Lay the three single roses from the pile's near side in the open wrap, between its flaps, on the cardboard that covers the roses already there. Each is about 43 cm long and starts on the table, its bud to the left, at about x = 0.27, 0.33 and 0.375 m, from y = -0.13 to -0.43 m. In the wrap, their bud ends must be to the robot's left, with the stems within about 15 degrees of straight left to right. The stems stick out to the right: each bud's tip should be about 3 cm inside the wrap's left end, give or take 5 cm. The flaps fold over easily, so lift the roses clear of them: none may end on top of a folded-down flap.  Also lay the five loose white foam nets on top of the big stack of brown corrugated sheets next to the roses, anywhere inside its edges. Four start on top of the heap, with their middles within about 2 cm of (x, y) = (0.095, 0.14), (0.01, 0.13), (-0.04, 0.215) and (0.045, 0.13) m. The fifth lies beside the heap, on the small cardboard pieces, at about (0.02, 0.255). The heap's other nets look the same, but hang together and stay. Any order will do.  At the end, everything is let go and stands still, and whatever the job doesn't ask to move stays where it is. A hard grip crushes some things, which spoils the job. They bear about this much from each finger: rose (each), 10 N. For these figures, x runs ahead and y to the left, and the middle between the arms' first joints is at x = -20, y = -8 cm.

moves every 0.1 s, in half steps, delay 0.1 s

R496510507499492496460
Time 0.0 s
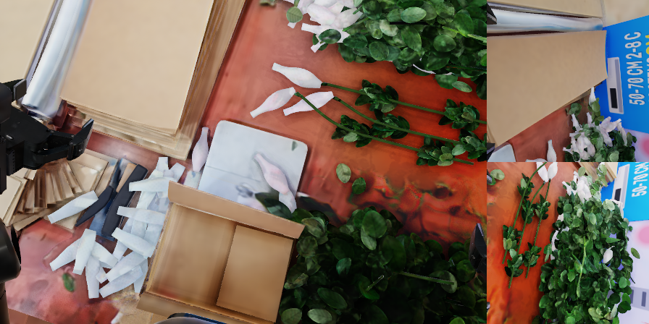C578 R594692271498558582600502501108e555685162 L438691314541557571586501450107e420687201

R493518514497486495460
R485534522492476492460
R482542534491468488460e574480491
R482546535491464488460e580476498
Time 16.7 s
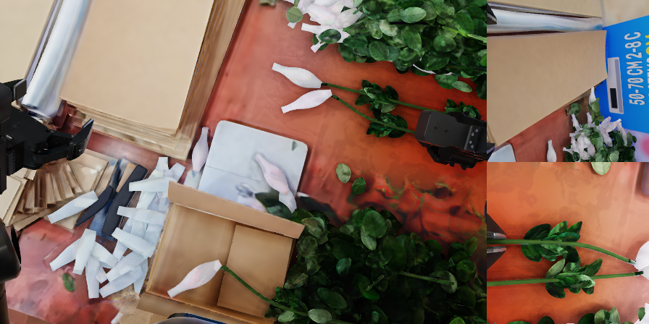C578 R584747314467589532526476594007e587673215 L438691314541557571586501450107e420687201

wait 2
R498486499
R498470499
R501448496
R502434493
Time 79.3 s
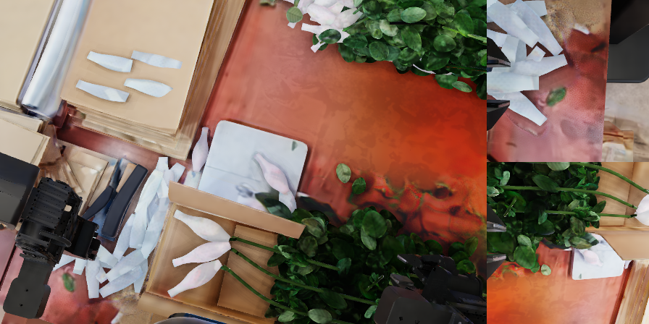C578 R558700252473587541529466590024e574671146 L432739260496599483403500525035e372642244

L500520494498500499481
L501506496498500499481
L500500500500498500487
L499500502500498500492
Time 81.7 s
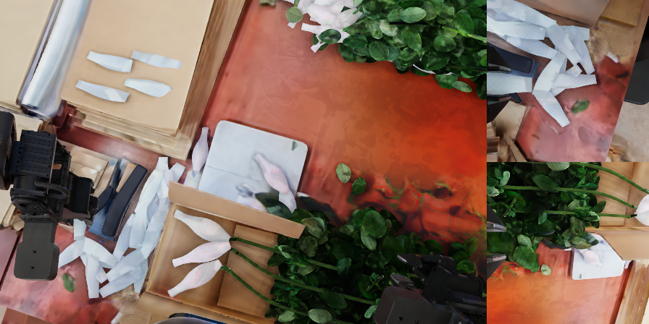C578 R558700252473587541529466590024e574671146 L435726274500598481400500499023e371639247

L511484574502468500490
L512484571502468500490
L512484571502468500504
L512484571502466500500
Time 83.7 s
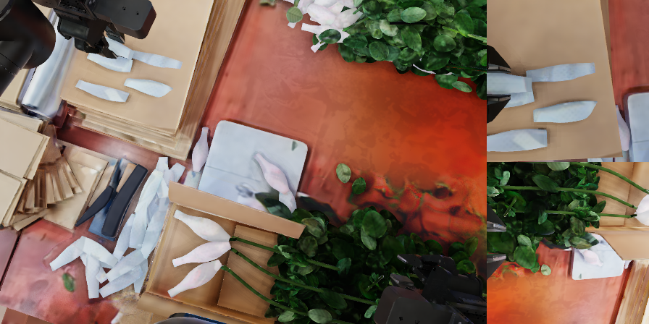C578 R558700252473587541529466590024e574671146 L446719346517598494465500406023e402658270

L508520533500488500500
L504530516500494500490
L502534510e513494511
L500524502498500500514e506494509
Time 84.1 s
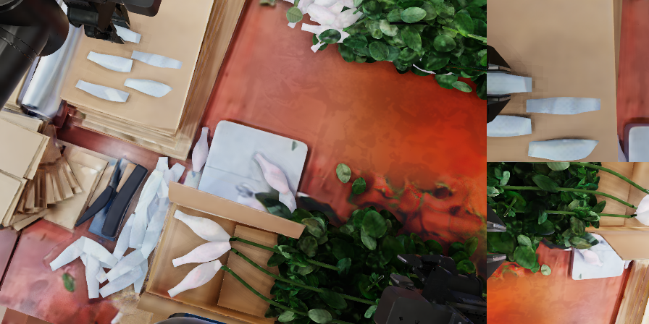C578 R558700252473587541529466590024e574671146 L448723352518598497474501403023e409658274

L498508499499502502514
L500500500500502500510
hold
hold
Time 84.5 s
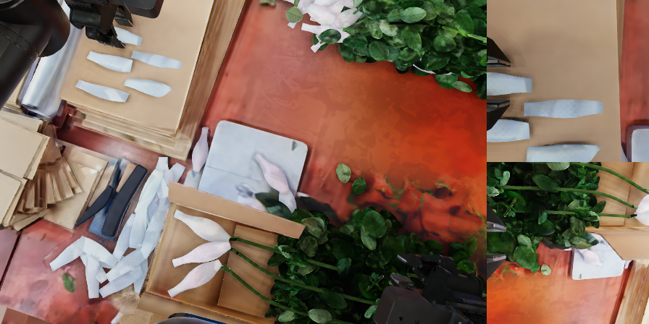C578 R558700252473587541529466590024e574671146 L448725353518598496474501404035e409657275

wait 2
L496482499
L492462500
L471436501
L456420497
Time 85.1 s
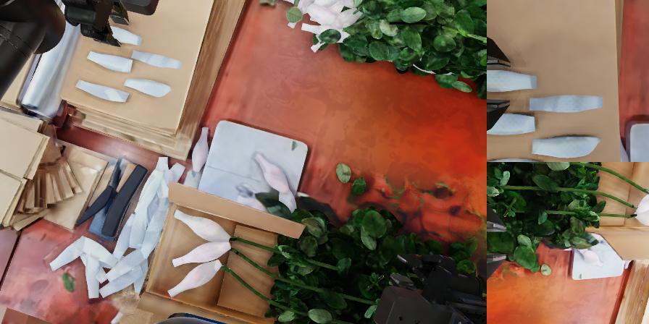C578 R558700252473587541529466590024e574671146 L446720352517598495473500404035e407655274

L440416493
L439422487
L449440488
L463458493e463464491
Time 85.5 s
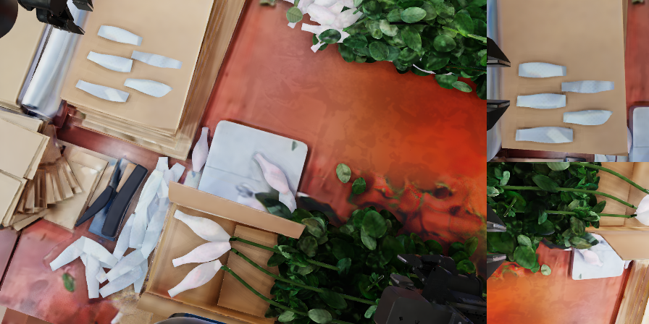C578 R558700252473587541529466590024e574671146 L435704350517598496473500404035e397650272

L484482496e477474498
L490494502
L504500499
hold
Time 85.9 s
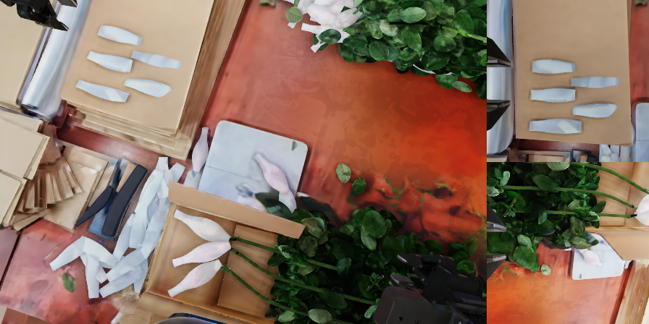C578 R558700252473587541529466590024e574671146 L431700349517598496473501404035e393646271

hold
hold
hold
hold
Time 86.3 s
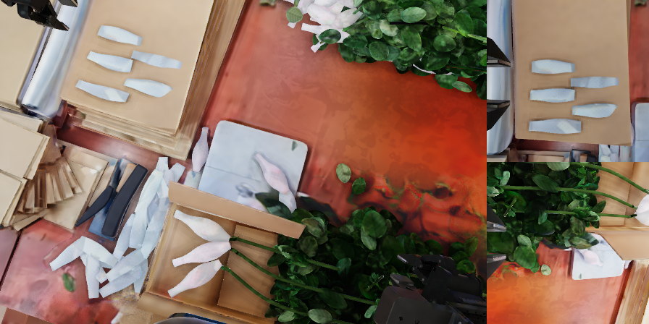C578 R558700252473587541529466590024e574671146 L431700349518598496473501404035e393646271

hold
hold
hold
hold
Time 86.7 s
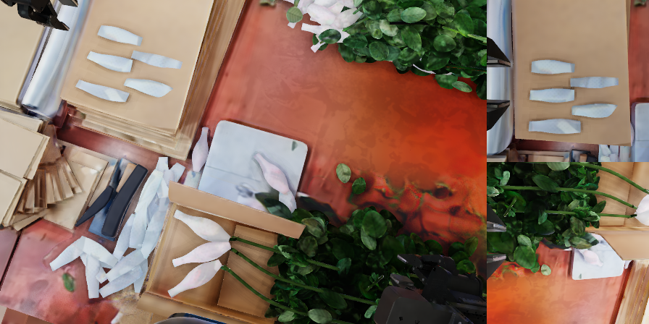C578 R558700252473587541529466590024e574671146 L431700349518598496473501404035e393646271

hold
hold
hold
hold
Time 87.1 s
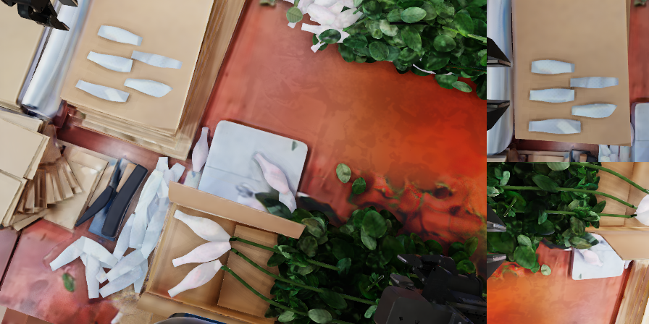C578 R558700252473587541529466590024e574671146 L431700349518598496473501404035e393646271

done
